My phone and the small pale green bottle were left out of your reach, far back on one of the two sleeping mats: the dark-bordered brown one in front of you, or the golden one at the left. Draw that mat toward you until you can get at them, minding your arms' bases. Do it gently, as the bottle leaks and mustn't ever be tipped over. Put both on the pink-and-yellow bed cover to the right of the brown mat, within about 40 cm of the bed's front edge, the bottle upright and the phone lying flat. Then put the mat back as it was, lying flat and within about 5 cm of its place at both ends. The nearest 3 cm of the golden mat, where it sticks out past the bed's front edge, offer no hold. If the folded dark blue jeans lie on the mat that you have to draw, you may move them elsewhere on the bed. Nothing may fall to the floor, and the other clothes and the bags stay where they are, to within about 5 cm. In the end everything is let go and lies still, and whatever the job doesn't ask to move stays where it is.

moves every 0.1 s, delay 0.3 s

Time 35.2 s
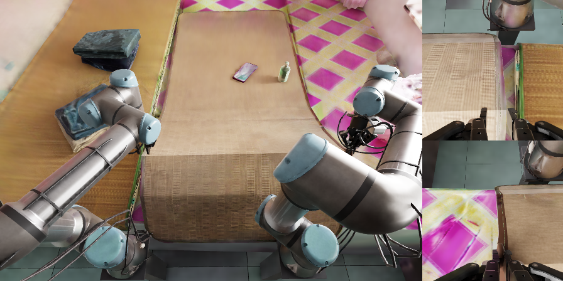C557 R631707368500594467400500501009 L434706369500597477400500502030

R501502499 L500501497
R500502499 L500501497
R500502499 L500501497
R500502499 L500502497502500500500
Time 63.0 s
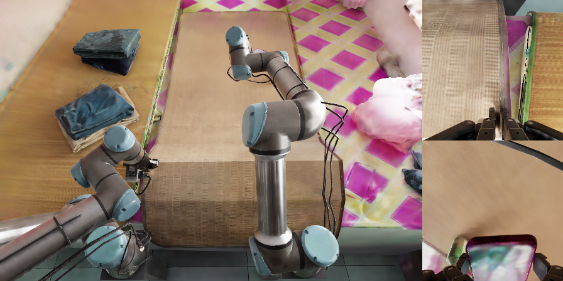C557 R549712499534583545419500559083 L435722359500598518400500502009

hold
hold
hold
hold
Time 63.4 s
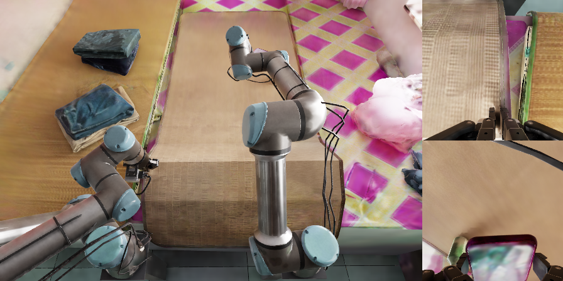C557 R549712499534583545419500559083 L435722359500598518400500502009

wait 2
R505500499500501500490
R520502494499506501490
R542503487498512503490
R570505477498521504490
R598507465497530505490
R623509450497539506490
R602508457497532505490
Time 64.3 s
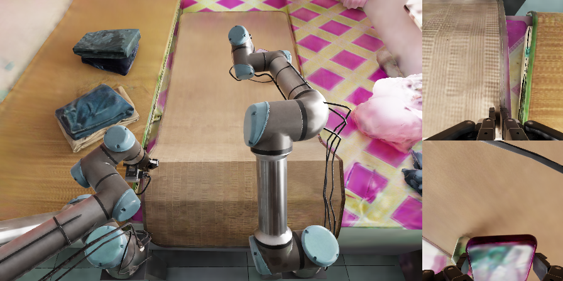C557 R554712498534583544422500562083 L435722359500598518400500502009

R615509443497538505490
R626510427497544506490
R602508437498536504490
R615509419498544504490
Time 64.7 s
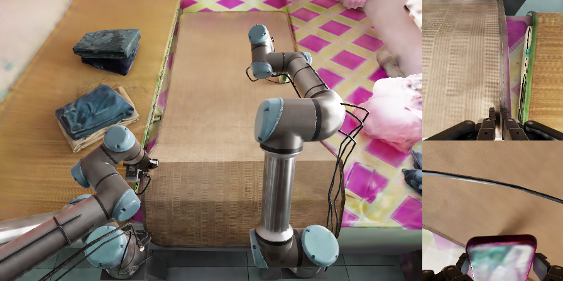C557 R579714489541586531441498581083 L435722359500598518400500502009

R583507437498533503490
R597508416498541503490
R607509394498548502490
R587508409498540501490
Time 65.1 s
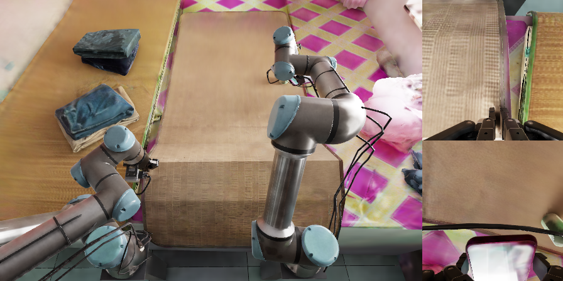C557 R606716473545588516471498596083 L435722359500598518400500502009

R593509389498547500490
R566507416498535500490
R570508395497542499490
R571508377497548499490
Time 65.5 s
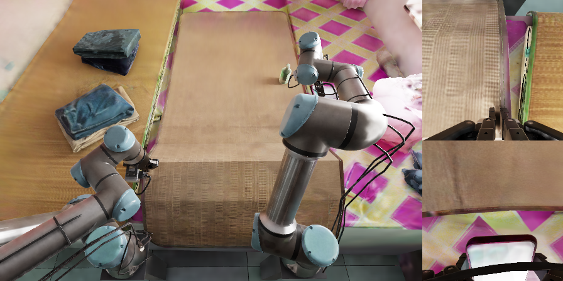C557 R627717455545589500501499600083 L435722359500598518400500502009

R556506397497540499490
R553507383497545497490
R546507375496547496490
R534506400496537497490
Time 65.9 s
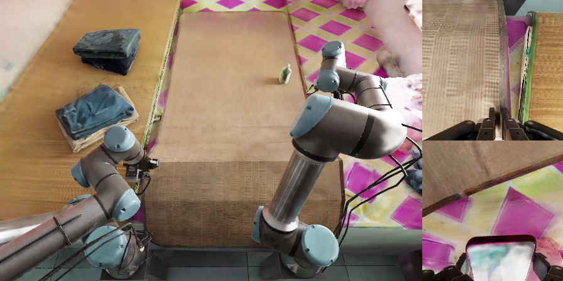C557 R645719431543589484535501594083 L435722359500598518400500502009

R529506393496539496490
R522506394495539496490
R516505393495539495490
R511505399495537495490
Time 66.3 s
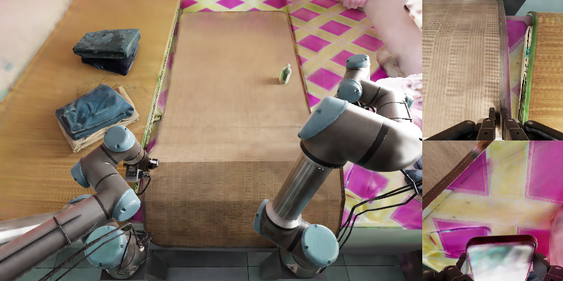C557 R659721403535587466567502574083 L435722359500598518400500502009

R505504414495531496490
R502503436496523497490
R500502458497515498490
R500501476498509499490
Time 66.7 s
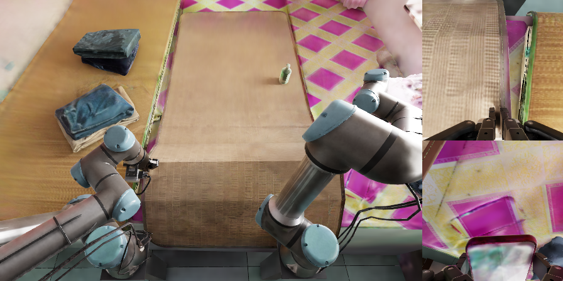C557 R664722375524585452589501546083 L435722359500598518400500502009

R500501487499504499490
R500500494
R500500497
hold
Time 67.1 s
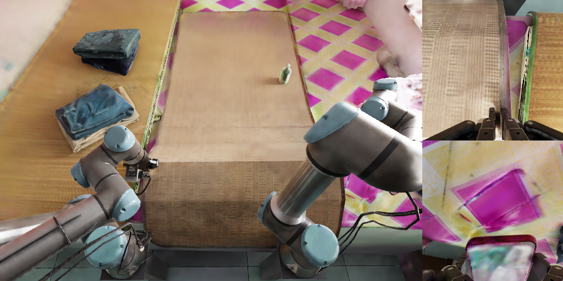C557 R665723363518583447595500532083 L435722359500598518400500502009

hold
R501512501
R504540504
R504576505
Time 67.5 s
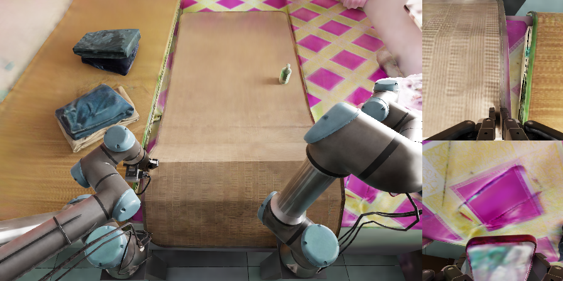C557 R665723362518583447595500532083 L435722359500598518400500502009

R503606503
R499618499
R496604497
R495574496
R495546496
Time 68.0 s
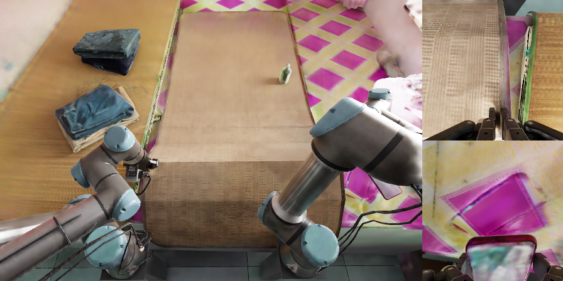C557 R666738363518583447595500531083 L435722359500598518400500502009

R497524498
R498512499
R499506500
R499503500
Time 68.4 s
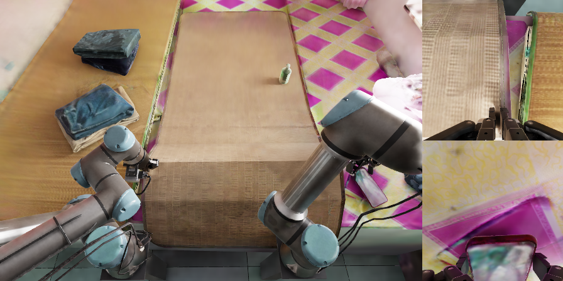C557 R665758362518583447595500531083 L435722359500598518400500502009

R499502500
hold
hold
R500504501
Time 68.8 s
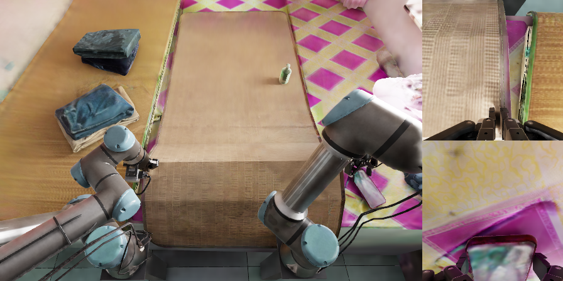C557 R665760362518583447595500531083 L435722359500598518400500502009

R500507501
R500509501
R500510500
R500507500
R500505500
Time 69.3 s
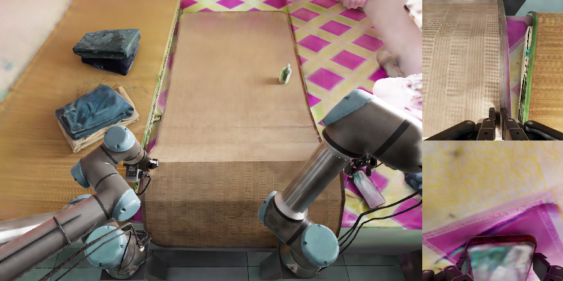C557 R665760362518583447595500531083 L435722359500598518400500502009

R500502500500500500514
R500501500500500500505
R500501500500500500505
R500501500500501500505
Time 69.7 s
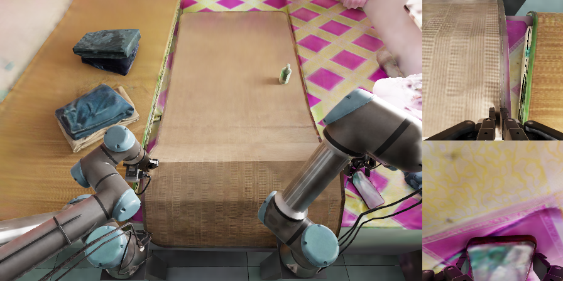C557 R665763362518583447595500532083 L435722359500598518400500502009

R500493500500501500505
R500484500
R500466500
R501451501
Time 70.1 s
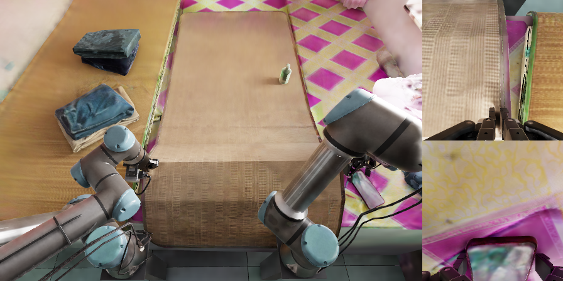C557 R665763362518583447595500532088 L435722359500598518400500502009

R501435501
R501423500
R501416500
R500411500
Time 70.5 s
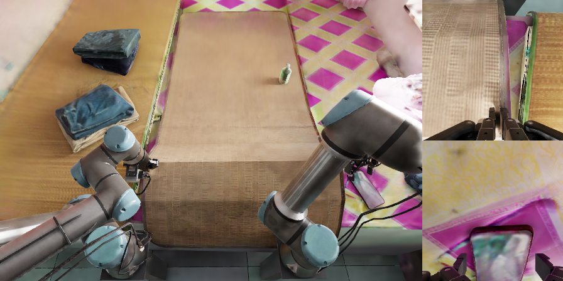C557 R664757362518582446595500531088 L435722359500598518400500502009

R500409500
R500430500
R500429500
R500428500
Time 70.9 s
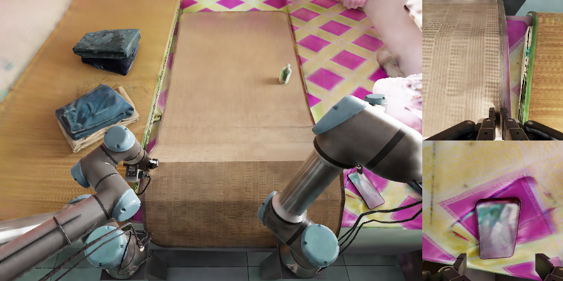C557 R664738362518582446595500531088 L435722359500598518400500502009

R500421500
R500418500
R500418499
R500430499
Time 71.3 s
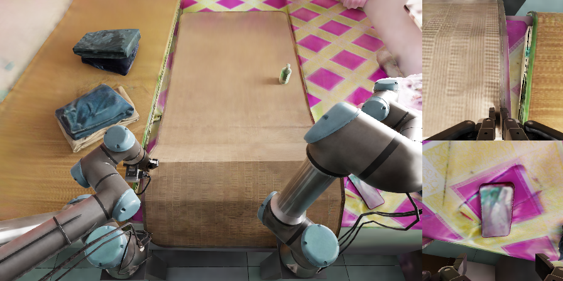C557 R664722362518582446595500531088 L435722359500598518400500502009

R500443499
R500459499
R500472499
R500482500
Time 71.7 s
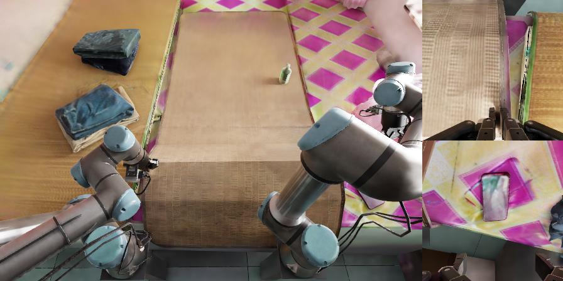C557 R665702362518582446595500531088 L435722359500598518400500502009

R500489500
R500493500
R500496500
R500497500
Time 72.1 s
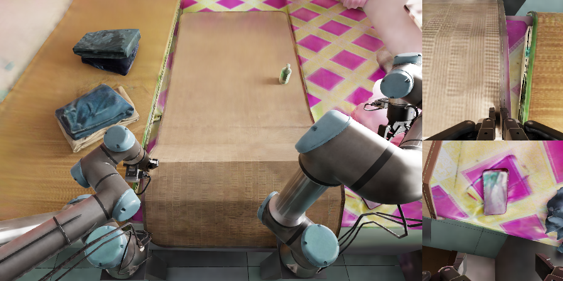C557 R665695362518582446595500531088 L435722359500598518400500502009

R500498500
hold
hold
hold
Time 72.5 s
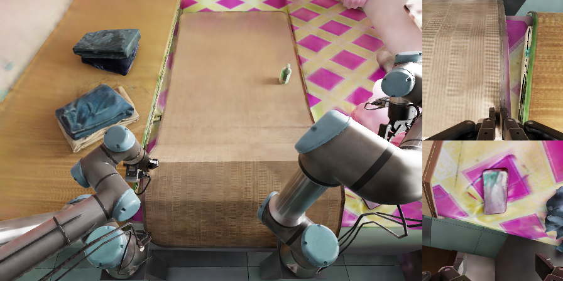C557 R665693362518582446595500531088 L435722359500598518400500502009

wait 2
R501501503500498501500
R503502514501495501500
R506503531502489503500
R508506554503482504500
R509509577504474505500
R508512601505467506500
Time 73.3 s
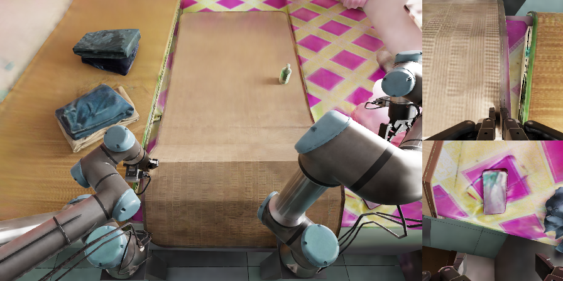C557 R665693363518583447595500532088 L435722359500598518400500502009

R504516622505460507500
R496520641505454507500
R494517613504463505500
R485520624504459505500
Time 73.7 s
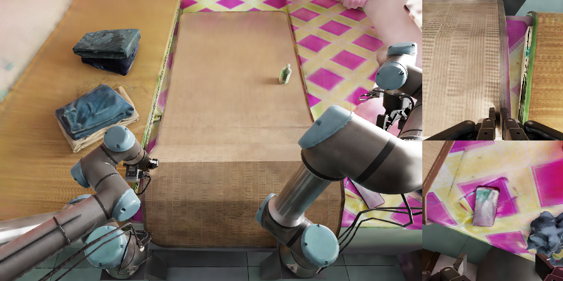C557 R667695379524585454587502550088 L435722359500598518400500502009

R473524635504455505500
R476520610503464504500
R463524625503458503500
R450528636503454502500
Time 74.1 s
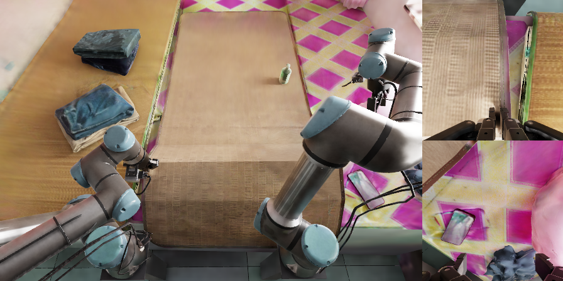C557 R666698406533588466568503573088 L435722359500598518400500502009

R456523610502462501500
R442528622502457501500
R454521589501468500500
R439526602502462500500
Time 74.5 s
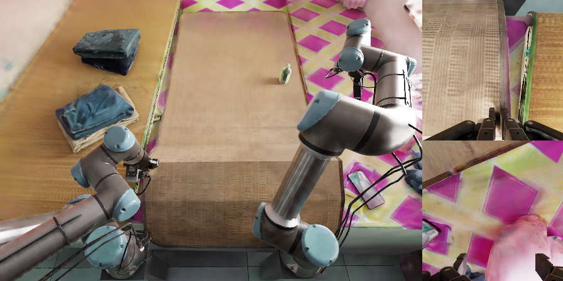C557 R658704440540590483535502594088 L435722359500598518400500502009

R423531611502458499500
R435526590502465499500
R422529596502462498500
R413531594502460496500
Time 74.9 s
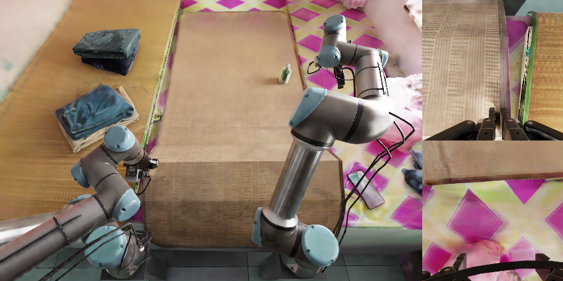C557 R648709462542590496508501600088 L435722359500598518400500502009

R429525573501468497500
R422527573501467496500
R421526567501468496500
R421526563502469496500
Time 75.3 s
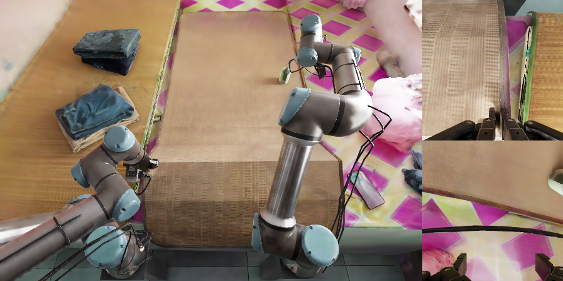C557 R628716489542590513472499596088 L435722359500598518400500502009

R427524554502473496500
R443519540501479497500
R461513526501486497500
R477509515500492498500
